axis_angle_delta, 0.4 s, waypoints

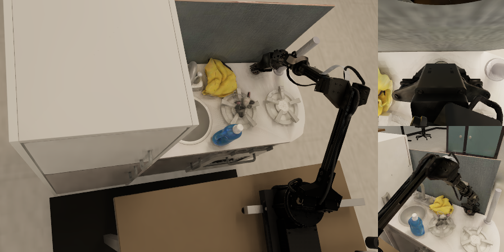R 459 -69 23, 30 3 -95, 10 -100 0, 31. Camera -9 498 850, 28 -33 -90, -8 -94 32

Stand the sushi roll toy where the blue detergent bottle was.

position: 0.0 0.0 -0.1; rotation: 0.02 0.15 0.99 1.1; gripper: 5.0
